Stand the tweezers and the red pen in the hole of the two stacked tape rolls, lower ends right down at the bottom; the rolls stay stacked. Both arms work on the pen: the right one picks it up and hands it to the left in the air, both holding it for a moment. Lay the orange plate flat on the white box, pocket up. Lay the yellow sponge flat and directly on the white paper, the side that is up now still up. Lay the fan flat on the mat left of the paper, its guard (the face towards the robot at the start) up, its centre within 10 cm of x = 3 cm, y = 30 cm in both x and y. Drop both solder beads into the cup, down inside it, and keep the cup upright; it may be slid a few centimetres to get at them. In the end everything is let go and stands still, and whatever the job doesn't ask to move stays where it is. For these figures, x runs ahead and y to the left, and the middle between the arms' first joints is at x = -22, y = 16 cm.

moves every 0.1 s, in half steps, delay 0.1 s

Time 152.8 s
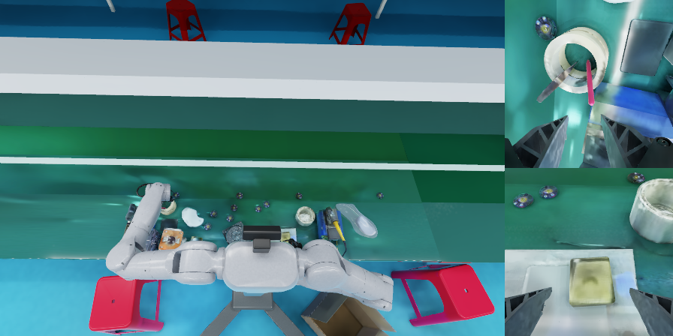C563 R553844314499575566600500500066e617755249 L381824360467593517508521402030e395743276

R502496498
hold
hold
hold
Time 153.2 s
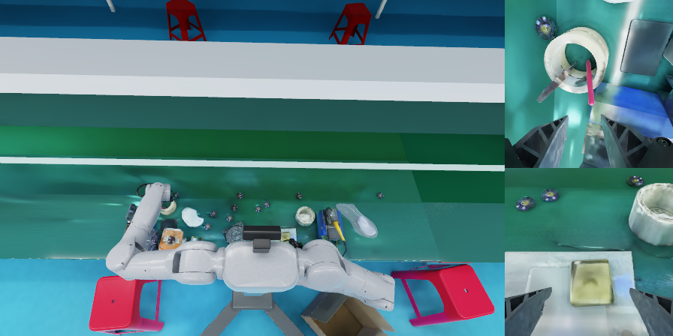C563 R553844314499576566600500501066e617754249 L381824360467593517508521402030e395743276

hold
hold
hold
hold
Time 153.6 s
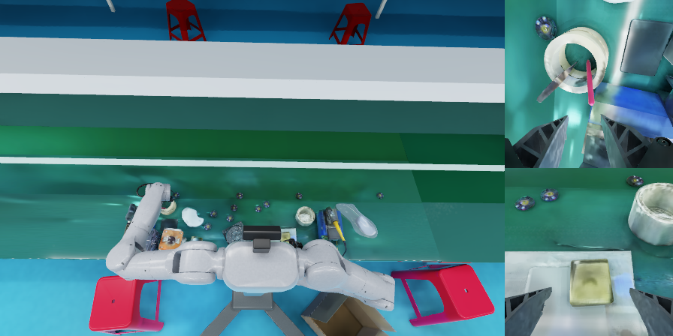C563 R553844314500576565600500501066e617754249 L381824360467593517508521402030e395743276

hold
hold
hold
hold
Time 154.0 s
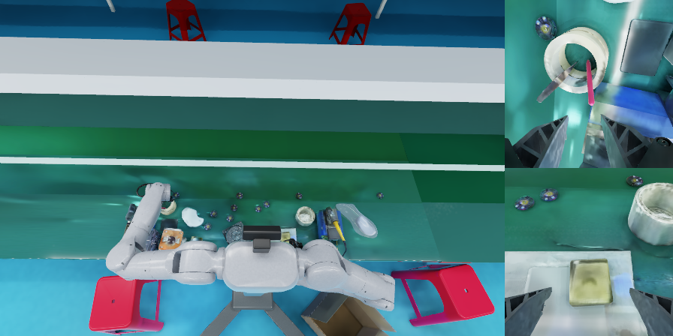C563 R554844314500576565600500501066e617754249 L381824360467593517508521402030e395743276

hold
hold
hold
hold
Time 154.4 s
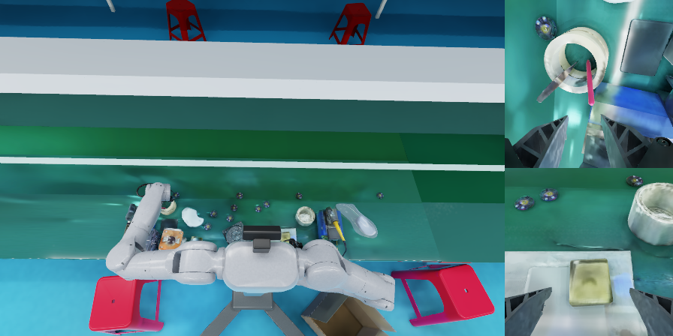C563 R554844314500576565600500501066e617754249 L381824360467593517508521402030e395743276

done
